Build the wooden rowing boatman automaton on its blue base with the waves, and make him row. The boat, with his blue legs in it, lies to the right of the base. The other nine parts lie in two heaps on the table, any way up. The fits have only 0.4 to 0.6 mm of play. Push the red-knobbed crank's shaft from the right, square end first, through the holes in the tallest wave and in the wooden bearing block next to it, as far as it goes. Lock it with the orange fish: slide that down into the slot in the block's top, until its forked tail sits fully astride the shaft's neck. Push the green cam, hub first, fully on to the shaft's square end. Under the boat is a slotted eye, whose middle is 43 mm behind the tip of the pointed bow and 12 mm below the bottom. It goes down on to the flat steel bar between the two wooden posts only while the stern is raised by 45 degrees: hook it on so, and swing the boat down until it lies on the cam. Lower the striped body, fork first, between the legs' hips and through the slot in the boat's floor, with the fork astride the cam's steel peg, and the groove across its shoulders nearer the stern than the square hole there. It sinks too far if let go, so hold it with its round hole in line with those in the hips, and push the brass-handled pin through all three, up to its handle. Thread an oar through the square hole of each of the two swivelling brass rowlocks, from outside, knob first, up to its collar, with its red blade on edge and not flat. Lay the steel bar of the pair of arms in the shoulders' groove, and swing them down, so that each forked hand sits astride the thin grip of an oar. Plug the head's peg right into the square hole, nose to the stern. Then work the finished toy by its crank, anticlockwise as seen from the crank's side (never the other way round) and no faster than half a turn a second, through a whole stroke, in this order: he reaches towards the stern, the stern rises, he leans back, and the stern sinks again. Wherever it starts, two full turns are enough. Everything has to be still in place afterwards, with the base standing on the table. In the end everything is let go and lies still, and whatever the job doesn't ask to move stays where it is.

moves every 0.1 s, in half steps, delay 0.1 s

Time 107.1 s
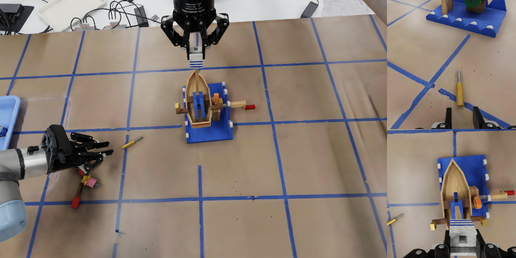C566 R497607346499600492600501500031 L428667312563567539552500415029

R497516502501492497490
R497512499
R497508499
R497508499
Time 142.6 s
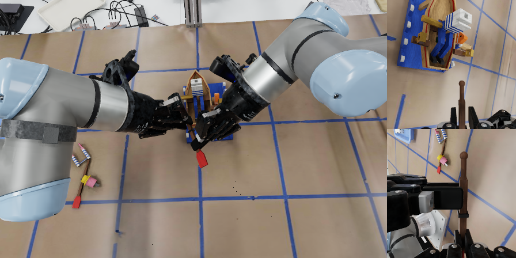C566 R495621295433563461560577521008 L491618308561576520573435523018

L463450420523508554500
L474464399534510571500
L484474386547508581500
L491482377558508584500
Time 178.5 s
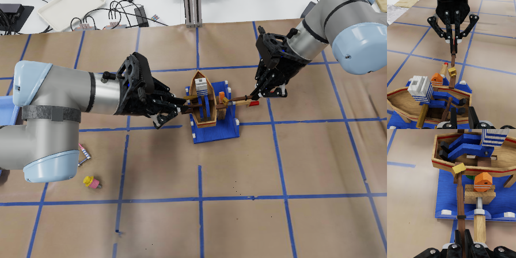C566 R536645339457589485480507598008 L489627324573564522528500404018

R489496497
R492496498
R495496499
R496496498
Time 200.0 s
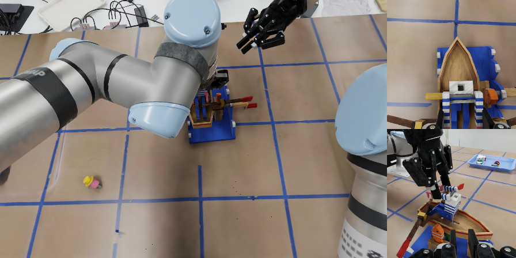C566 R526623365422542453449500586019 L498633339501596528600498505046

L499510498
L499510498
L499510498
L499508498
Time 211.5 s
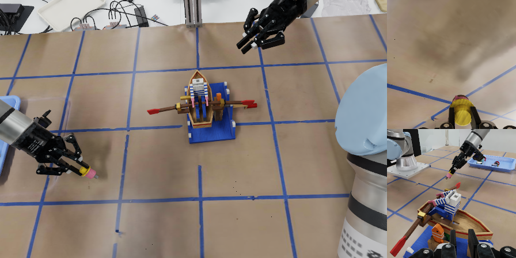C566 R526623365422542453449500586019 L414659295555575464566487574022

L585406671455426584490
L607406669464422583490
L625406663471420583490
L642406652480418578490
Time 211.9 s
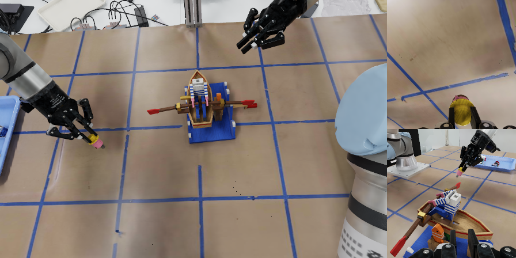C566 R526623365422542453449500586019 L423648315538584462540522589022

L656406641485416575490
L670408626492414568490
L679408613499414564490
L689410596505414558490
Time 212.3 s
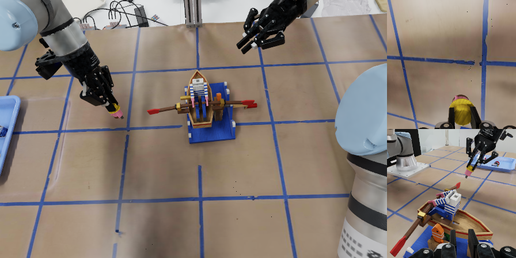C566 R526623365422542453449500586019 L441637333522591466499535593022

L695410583509414553490
L702412567512414547490
L708412554514414543490
L709416539517414536490
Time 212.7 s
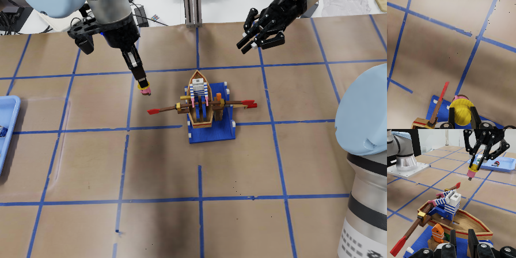C566 R526623365422542453449500586019 L461628343512596473463530588022

L708420526519416531490
L673456512518430522490
L638490500515444517490
L592506498511464510490
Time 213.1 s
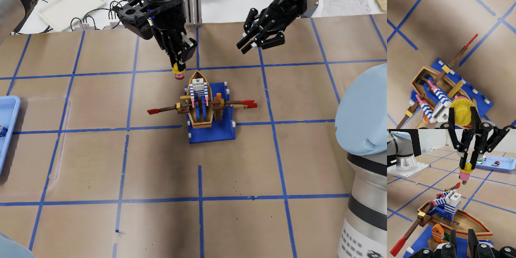C566 R526623365422542453449500586019 L488618348505599484429515568022

L555512497506478506490
L529508498504488502490
L513504499
L505502501
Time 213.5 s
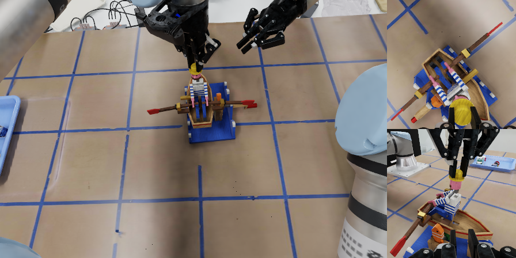C566 R526623365422542453449500586019 L497619347504599488420510560022

hold
hold
hold
hold
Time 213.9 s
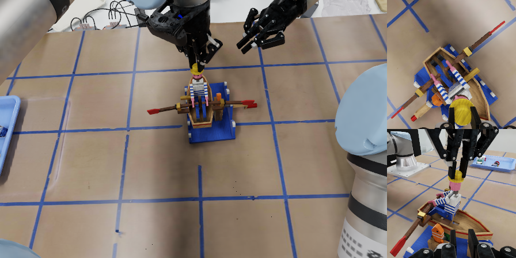C566 R526623365422542453449500586019 L497620347504599488420510559022

L497500499499472503490
L497502499500444504490
L497502499500442504490
L497500499499452503490
L500494500501470502490
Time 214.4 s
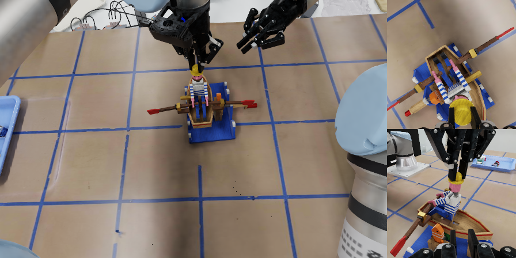C566 R526623365422542453449500586019 L497621347504599488411509545022

L500496500500484500490
L500498500500492500490
L500500500
L499500498
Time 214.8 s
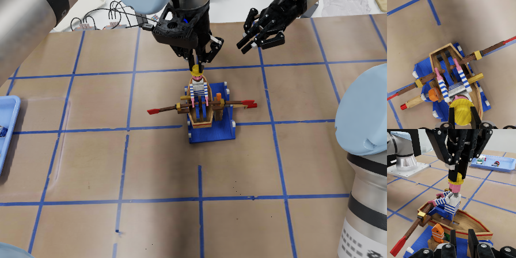C566 R526623365422542453449500586019 L497621347504599489407508536022

L499502498
L499502498
L500502500
L500502500
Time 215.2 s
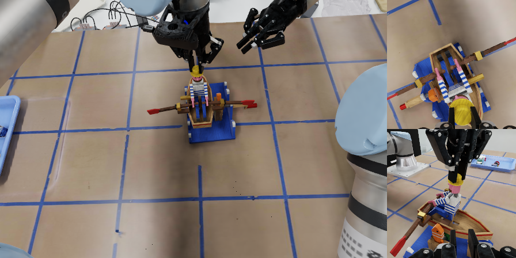C566 R526623365422542453449500586019 L497622347504599489407508536022

L500502500
L500504500
L499504498
L501504497
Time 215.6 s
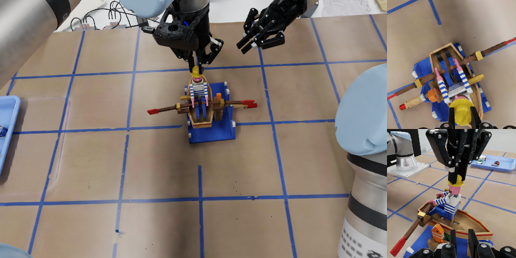C566 R526623365422542453449500586019 L497622347504599489407508535022

L501504497
L501504497
L500504500
L500504500
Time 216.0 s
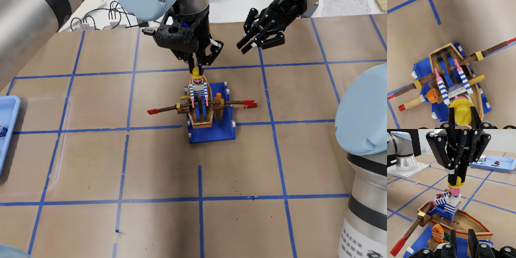C566 R526623365422542453449500586019 L497623347504599489407508535022

L500504500
L502504499
L501506497
L501506497
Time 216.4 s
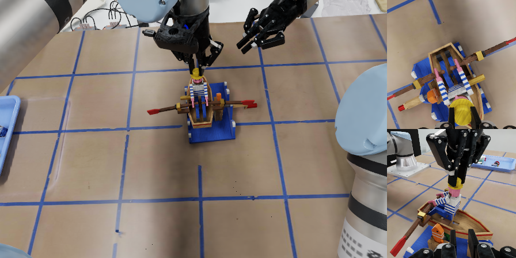C566 R526623365422542453449500586019 L497624347504599489407508535022

L501506497
L501504497
L501504497
hold
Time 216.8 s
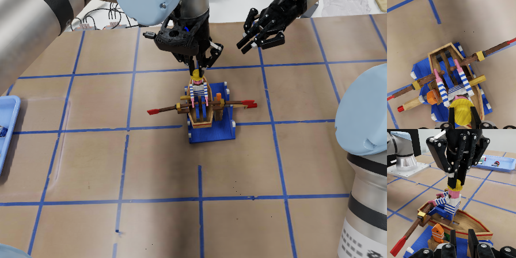C566 R526623365422542453449500586019 L497625347504599489407508535022

L499502498
hold
L500500500
hold
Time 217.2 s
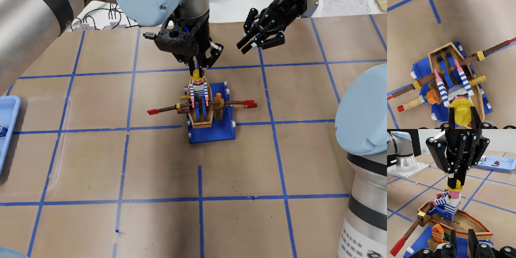C566 R526623365422542453449500586019 L497625347505599489407508535022

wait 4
L500500500500500500514
L500500500500500500511
L500500500500500500511
L500500500500500500511
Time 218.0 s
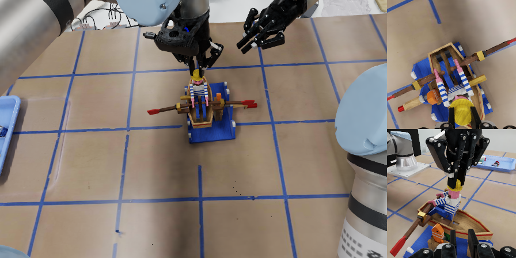C566 R526623365422542453449500586019 L497625347505599489407508536023

L500500500500500500508
hold
hold
hold
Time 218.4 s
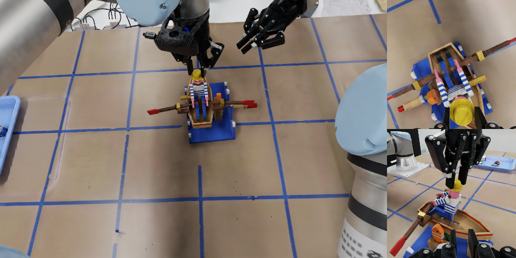C566 R526623365422542453449500586019 L497625347505599489407508536033

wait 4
R516520488501506495500 L499472503
R531540479503512486500 L499442505
R559572459508524474513 L507436496508524502500
R581598444510534466513 L512438486519550505500
R600622430513544459513 L521458473526578508500
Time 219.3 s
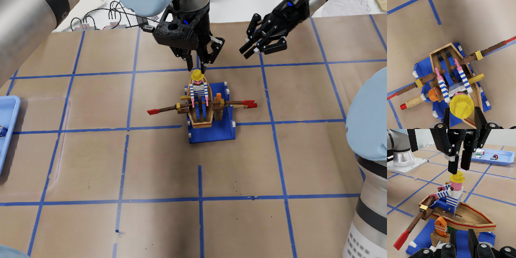C566 R530628363423547457452502588019 L497621347504599489408508538033

R611636421515552456513 L529472463534596510500
R615642416515560456500 L533492459535606516495
R617644415516564457500 L536506455536612518495
R576632428514552468500 L537516454537614522495
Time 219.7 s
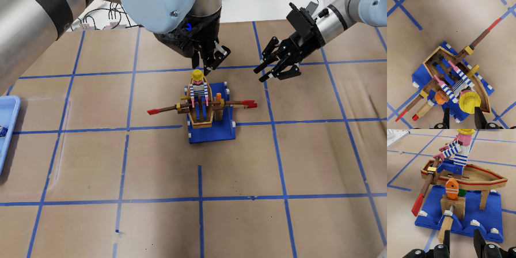C566 R541642356425560473468503595032 L500617344499600499424500564033

R536620443512540477500 L538522451536614525490
R510584463508524486500 L540528450535614530500
R498554478505514492500 L540532450534612533500
R495528489502508496500 L540536450535612538500
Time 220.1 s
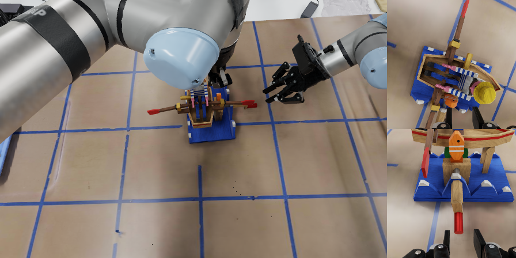C566 R549658348430571491489501599032 L504620339494598516462482591028

R497512495 L539540448534610540504
R499504498 L539546448534610545505
L540550447534608547505
L540558447534606552505
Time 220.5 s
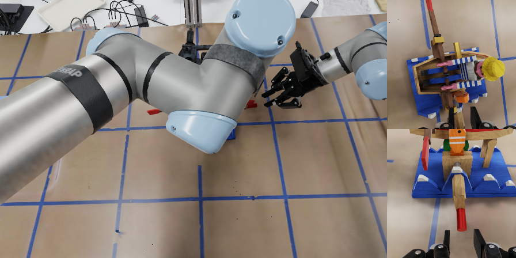C566 R549662347431572494492500600032 L510626332490593536517466592025

L542564446534604556500
L543570443535602561500
L543580443534598564500
L544590441534596568500
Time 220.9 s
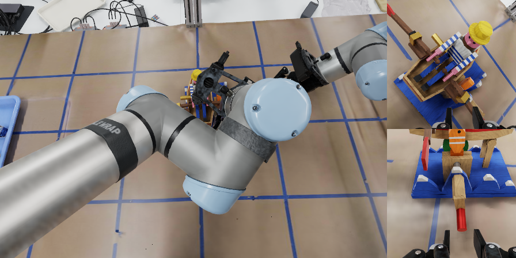C566 R549662347431572495492500600032 L515633326490584554562463569028

L544598441535592573500
L544608441537588576500
L544618441536586579500
L533616470530566564500
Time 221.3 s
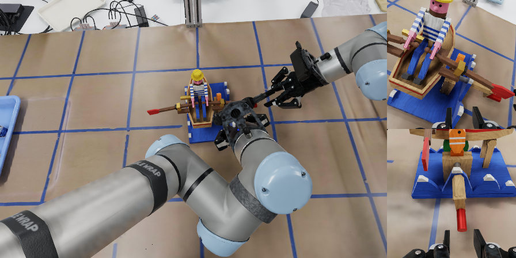C566 R549662347431572495492500600032 L521645319492572569591478534028

L523612500522548548500
L512582512514530531500
L506554513508516516500
L503530510503508510500
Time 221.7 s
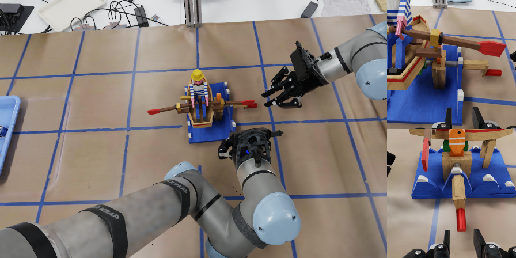C566 R549661347431572495492500600032 L524658317494563578599497510028

L501514506
L499506503
hold
hold
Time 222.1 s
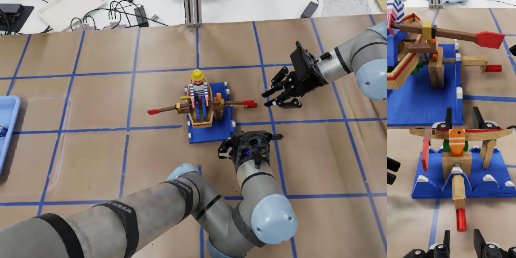C566 R549661347431572495492500600032 L525661318494562578600500508028

hold
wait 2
R486514499500500500494 L499512517500500500492
R472528501500500500494 L499524533499500498492
R462540500498500501494 L498534546499500498492
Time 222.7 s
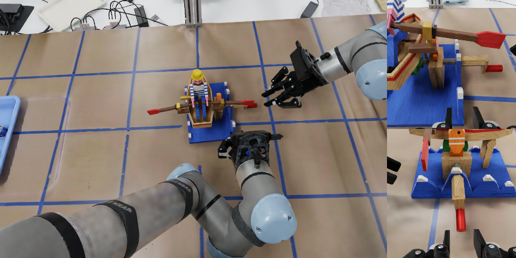C566 R549661347431572495492500600032 L524661318494562579600500508028

R455546499 L497542553
R460544499 L498540550
R461540498 L498538546
R468532498 L497530537
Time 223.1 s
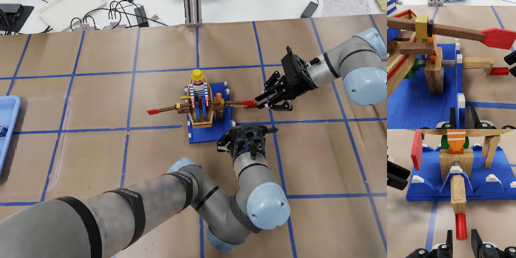C566 R544667347431572495492500600026 L524665325494562578600500508020

R475526497 L499524529
R483518499 L498516520
R489512497 L500510512
R495506499500500500474 L501506506500500500480
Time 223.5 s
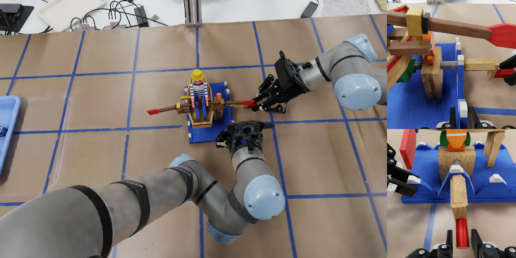C566 R540670347431572494492500600026 L524668329494562578600500508020

R497504499500500500474 L502504503500500500480
R497502499500500500474 L501502502500500500480
hold
R499502498500500500485 L500500500500500500491
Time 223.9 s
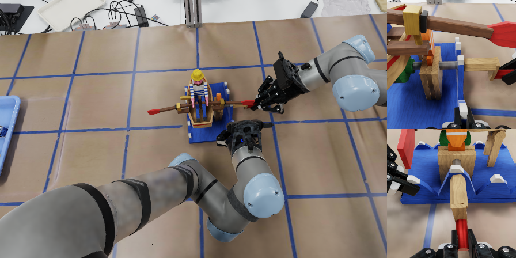C566 R540670347431572495492500600015 L524669329494562578600500508009

R499500498500500500485 L500500500500500500491
R499500498500500500485 L500500500500500500491
hold
hold
hold
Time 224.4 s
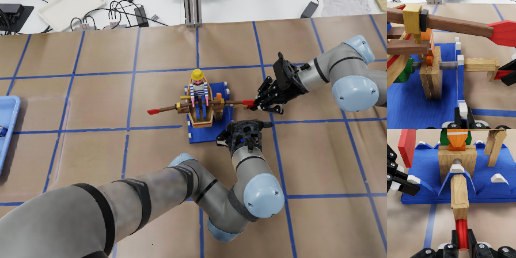C566 R540671346431572494492500600015 L524669329494562578600500508009

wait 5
R501498509
R499496517
R497496523
R497490525
R498486527
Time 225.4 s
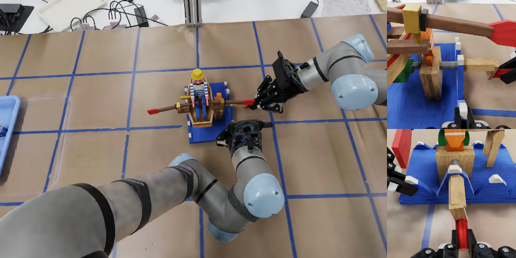C566 R540670347431572494492500600015 L524669329494562578600500508009

R499482526
R498476524
R499472522
R500470519
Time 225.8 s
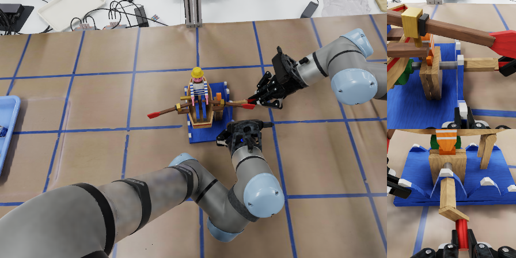C566 R539669350431572494492500600015 L524669329494562578600500508009

R499468514
R501464509
R500462507
R500460500
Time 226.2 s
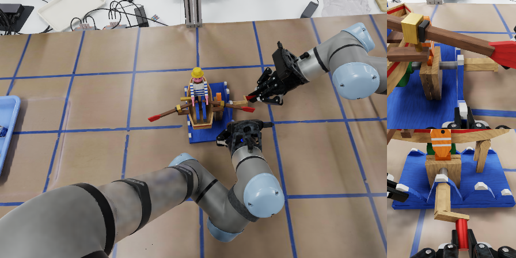C566 R539666352431572494492501600015 L524669329494562578600500508009

R501462495
R501464490
R502466485
R502470480
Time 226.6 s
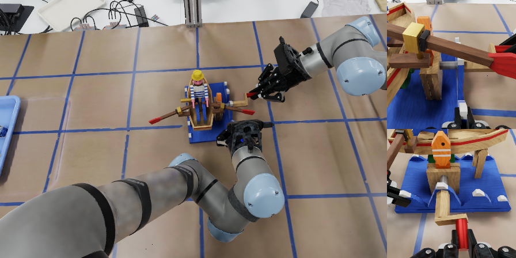C566 R539662352431572495492500600015 L524669329494562578600500508009

R503474477
R502478473
R503482470
R502486468
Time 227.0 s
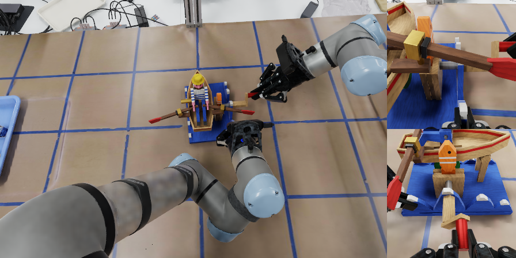C566 R539659350431572495492500600015 L524669329494562578600500508009

R504492467
R503496466
R503500466
R504506467
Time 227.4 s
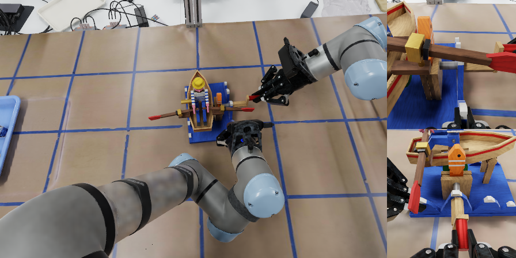C566 R540658346431572495492500600015 L524669329494562578600500508009

R504512467
R503514470
R503518475
R503522477
